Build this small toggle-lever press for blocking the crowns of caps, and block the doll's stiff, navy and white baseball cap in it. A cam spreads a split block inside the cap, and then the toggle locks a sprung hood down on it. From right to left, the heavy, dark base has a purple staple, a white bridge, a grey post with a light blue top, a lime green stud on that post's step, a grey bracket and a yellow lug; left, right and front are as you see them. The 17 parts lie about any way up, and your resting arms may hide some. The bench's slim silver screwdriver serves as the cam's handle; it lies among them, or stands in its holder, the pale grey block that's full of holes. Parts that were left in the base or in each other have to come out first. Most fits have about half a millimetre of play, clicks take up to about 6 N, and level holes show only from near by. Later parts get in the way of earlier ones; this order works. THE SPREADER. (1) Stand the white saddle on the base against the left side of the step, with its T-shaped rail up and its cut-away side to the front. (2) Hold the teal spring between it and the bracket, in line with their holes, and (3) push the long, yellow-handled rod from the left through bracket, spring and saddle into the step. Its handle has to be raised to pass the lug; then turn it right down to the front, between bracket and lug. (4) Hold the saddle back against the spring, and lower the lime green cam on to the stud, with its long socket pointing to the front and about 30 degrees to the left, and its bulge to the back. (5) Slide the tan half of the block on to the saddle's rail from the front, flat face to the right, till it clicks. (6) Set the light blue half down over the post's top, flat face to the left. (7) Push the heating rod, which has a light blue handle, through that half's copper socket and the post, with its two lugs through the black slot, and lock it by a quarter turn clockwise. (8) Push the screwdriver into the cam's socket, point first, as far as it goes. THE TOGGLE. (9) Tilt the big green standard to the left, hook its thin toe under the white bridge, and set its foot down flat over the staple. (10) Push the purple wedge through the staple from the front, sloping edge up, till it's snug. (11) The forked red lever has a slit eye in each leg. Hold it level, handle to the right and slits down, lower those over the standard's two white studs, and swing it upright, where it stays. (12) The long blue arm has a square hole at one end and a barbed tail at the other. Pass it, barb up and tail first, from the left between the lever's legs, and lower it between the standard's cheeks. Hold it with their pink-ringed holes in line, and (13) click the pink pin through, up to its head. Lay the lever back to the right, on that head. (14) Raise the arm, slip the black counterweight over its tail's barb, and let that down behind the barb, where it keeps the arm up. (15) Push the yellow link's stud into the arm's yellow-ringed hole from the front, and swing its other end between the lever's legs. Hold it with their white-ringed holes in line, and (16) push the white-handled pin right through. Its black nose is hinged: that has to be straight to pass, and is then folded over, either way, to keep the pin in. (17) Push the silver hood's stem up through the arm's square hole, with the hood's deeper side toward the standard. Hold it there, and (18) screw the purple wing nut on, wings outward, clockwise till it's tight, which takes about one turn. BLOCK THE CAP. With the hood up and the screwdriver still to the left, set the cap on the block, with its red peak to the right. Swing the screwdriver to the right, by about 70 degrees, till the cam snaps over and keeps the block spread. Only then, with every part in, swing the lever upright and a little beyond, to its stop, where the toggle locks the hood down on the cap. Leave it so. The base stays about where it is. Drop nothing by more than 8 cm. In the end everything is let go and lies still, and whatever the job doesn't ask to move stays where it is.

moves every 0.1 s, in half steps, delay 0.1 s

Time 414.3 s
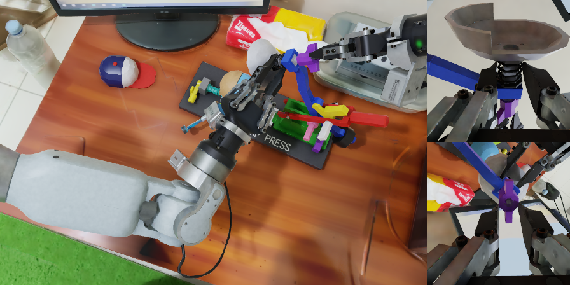C572 R540636329440575529422453460018e599554223 L531649337556481581434432530024e407626288

R488476507504500505490
R488478507504500505490
R488480507
R487480505
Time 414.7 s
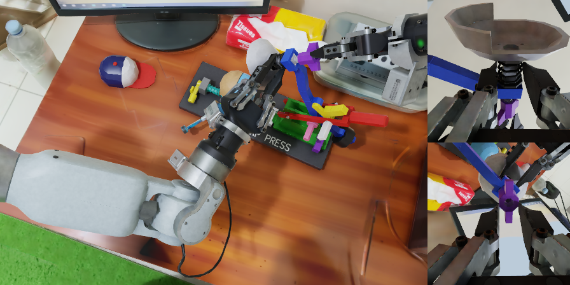C572 R540635330440574529422452460018e599553223 L531649337556481581434431530024e407626288

R489482505
R489484505
R489486505
R491486504
R491486504
R491488504
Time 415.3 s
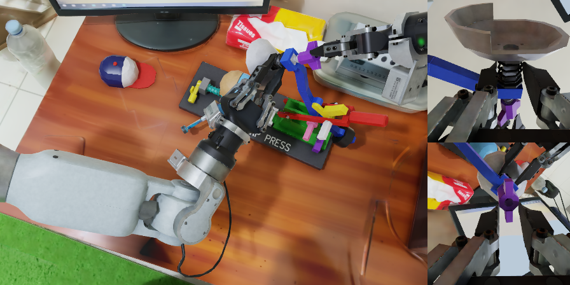C572 R539634330440574530422452460018e599553223 L531649337556481581434431530024e407626288

R491488504
R491488504
R491490504
R490490502
R490490502
R491490504
R491488504
R490490502
R490490502
R485496506
R480504508
R483506516e472482522
R491508519e465476530 L503498497
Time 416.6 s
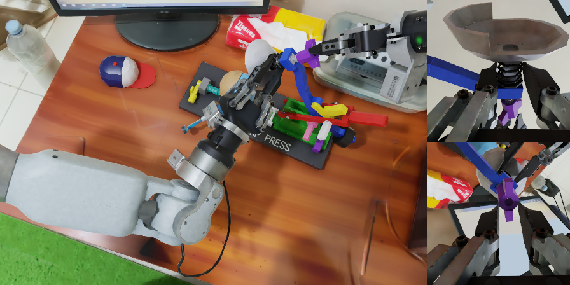C572 R539635331439573531422452460018e598553223 L530650337555482581434431530024e407626288

R502512516 L507494495
R534540510495500493491
R544552501495502493500e482496518
R542552496495502493500e478488515
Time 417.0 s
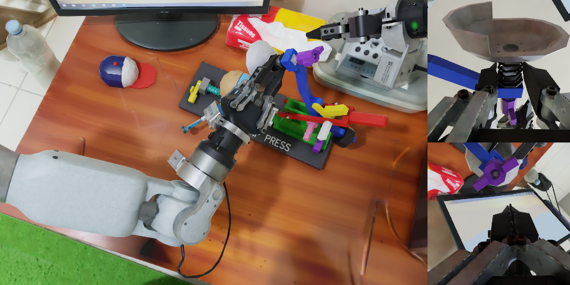C572 R536633336435569531425449457000e593550227 L531649337556482581434431530024e407626288

R500500500500500500500
R500500500
R507514495
R523538488494500492500
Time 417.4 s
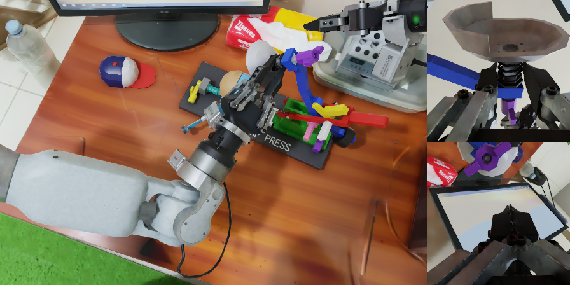C572 R534629337433566532427448455000e591548228 L531649337556482581434431530024e407626288

R522536491494502492500
R520534492495502493500
R520532492493502494500
R520532492493502494500
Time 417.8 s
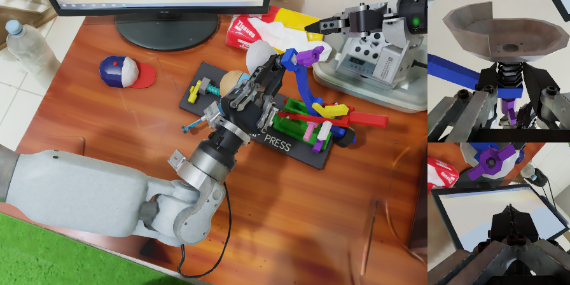C572 R535631336433568532427449455000e591548228 L531649337556482581434431530024e407626288

R513522495
R507514497
R503508497
R504506498
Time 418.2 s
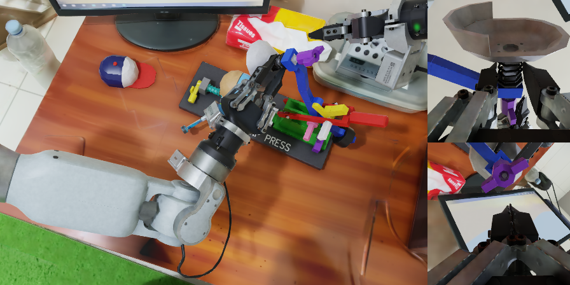C572 R537633336435569531426449457000e591548229 L531649337556482581434431530024e407626288

hold
hold
hold
hold
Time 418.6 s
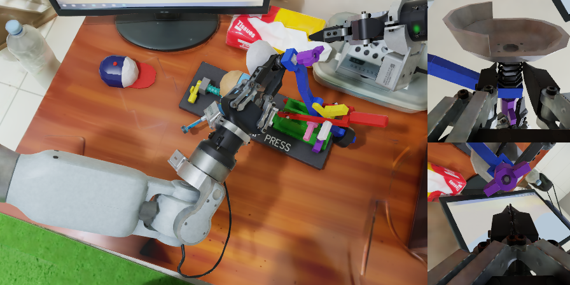C572 R537634336435569531425449457000e591548229 L531649337556482581434431530024e407626288

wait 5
R503502497499500498500 L500500500499500503490
R506504493498500494500 L500500500500502504490
R509506490498500494500 L502500499500502506490
R509504490498502494500e473468502 L500500500500502506490
R507504495e466466506
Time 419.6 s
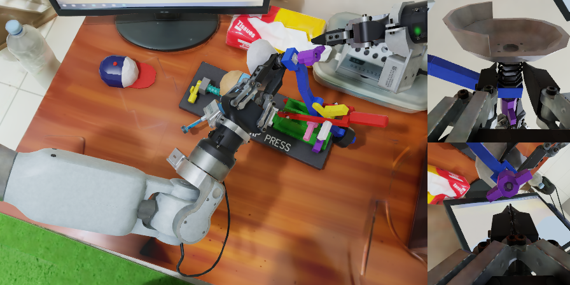C572 R539635334437572530424451458000e590547229 L531649337557483580436430531024e407625288

hold
hold
R500496500
R498494501
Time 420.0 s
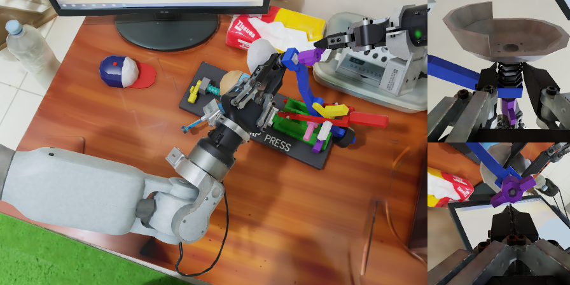C572 R539636334439573530423452459000e587544229 L531649337558483580437429531024e406625288

R498496501
hold
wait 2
R509504501
R517510504
